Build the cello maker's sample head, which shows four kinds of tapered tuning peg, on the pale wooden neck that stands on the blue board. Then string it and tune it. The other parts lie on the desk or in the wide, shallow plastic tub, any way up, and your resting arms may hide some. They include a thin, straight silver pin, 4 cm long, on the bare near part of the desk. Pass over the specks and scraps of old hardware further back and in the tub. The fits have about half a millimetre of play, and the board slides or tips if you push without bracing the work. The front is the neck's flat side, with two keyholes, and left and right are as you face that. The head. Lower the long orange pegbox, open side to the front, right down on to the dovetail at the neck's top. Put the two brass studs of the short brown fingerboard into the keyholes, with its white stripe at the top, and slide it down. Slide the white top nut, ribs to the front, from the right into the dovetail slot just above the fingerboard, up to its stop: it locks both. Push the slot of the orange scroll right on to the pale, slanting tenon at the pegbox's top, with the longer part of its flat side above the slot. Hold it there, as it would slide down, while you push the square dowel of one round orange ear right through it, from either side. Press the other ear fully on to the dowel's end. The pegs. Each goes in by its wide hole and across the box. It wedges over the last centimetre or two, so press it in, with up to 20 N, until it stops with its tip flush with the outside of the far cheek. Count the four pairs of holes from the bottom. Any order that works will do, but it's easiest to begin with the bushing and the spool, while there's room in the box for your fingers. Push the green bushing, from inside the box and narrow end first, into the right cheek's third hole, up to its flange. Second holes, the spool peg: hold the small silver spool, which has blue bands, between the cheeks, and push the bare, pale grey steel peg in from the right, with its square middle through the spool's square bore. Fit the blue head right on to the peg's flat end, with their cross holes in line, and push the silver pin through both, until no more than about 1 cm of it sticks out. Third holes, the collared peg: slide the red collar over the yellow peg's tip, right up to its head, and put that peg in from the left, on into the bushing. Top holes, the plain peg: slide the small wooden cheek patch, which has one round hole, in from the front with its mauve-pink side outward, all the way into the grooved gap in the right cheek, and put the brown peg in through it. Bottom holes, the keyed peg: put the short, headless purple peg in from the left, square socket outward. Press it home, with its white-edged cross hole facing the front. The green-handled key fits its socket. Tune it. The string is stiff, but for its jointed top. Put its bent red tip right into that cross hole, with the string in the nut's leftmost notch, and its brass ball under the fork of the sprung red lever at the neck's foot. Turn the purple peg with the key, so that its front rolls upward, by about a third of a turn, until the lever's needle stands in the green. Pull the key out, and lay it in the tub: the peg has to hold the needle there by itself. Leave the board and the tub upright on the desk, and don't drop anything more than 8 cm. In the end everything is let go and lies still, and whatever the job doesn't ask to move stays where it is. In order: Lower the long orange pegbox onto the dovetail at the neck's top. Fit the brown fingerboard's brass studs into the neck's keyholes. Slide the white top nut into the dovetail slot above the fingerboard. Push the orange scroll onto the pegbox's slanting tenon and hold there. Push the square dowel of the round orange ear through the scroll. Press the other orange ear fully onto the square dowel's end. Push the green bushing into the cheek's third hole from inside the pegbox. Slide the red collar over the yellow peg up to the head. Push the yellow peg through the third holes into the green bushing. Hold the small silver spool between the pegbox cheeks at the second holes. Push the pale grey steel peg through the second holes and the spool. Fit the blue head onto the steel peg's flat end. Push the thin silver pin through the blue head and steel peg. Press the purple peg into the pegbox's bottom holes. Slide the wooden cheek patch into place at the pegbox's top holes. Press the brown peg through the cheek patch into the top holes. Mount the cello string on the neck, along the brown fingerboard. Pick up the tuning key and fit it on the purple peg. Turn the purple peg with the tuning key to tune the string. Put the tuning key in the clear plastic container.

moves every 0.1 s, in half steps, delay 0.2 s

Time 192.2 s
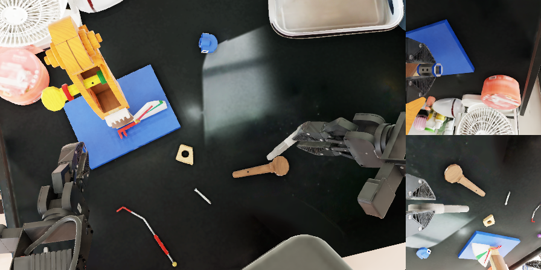C581 R540708284432570521447433552016e641600253 L444706277494558581483419557020e412657154

R442472526523504520490 L517482507528498511490
R452478514518502516490 L520496498517498505490
R452480514516500515490 L518496497517498505490
R444474525523502520490 L517482507526498510490
R455480518518502516490 L516496501517498507490
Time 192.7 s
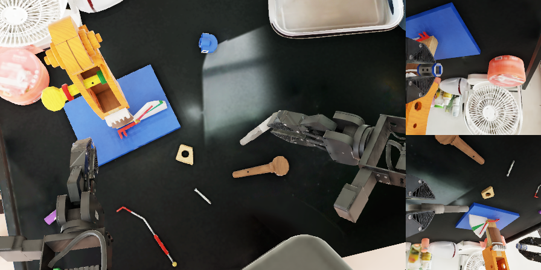C581 R529702289424556533457419540016e641609259 L448701278489541591488409539020e418663151

R455484516517502513490 L518494501519498506490
R446478527524502518490 L521480506528498511490
R455482518516502515490 L518492501519498508490
R457484518517502513490 L520490504517498505490
R448476526524502518490 L522474509526496510490
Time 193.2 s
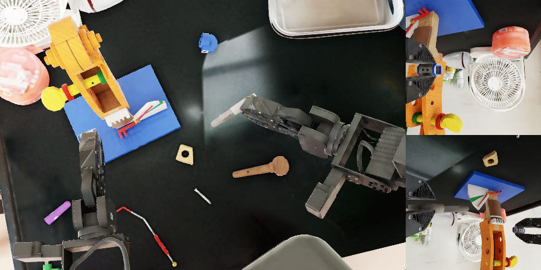C581 R517697294418539543470408526016e637621266 L453696280486521597495402521020e423669150

R457482518519502514490 L520486504519498508490e537528497
R457486518519502514490 L522488505519498506490e537528497
R446478525523502520490 L524470511528496511490
R457484518517502513490 L522480509520498508490
R456482522519502514490 L522484511517498507490
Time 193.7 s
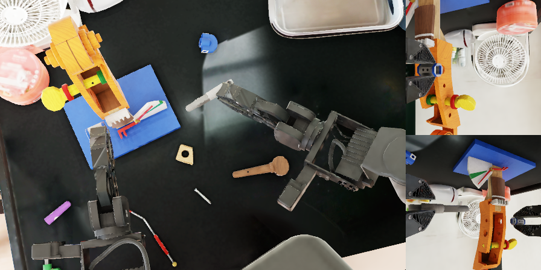C581 R506692300415519550483402508016e631635272 L457689282483499599502400500020e431675151

R448474528524504518490 L522470517522498509490
R458480523519502514490e465556504 L519478514517498505490
R462484516515502513490e469548499 L512486516511500505490
R464488516515504511490 L511486518511500505490
R462486514515502511490 L511484520511500504490
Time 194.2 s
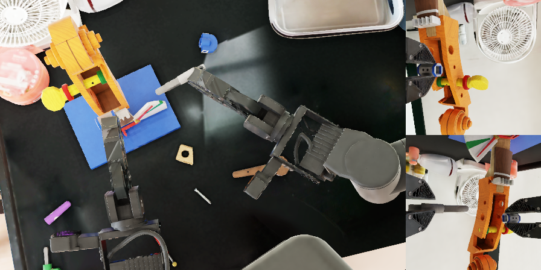C581 R495687305415499553497400492016e621649276 L462684286482482597508402483020e438681155

R474488511510500509490 L509490513508500502490
R478490510508502507490 L503496505
R479490506507502504490
R482490505505500504490
R486492506505500504490
